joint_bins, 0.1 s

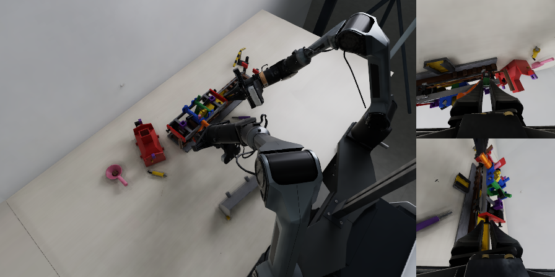R joints 6 126 -59 -63 -45 -30, 456 -116 64, 55 70 -45, 64 -2 77, 14. L joints -41 118 -66 74 36 84, 416 91 76, 71 12 -70, 4 98 21, 13. Camera 103 413 797, 34 -40 -85, -76 -65 0

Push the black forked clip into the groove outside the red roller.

128 128 128 128 128 128 0 128 128 128 129 128 127 61
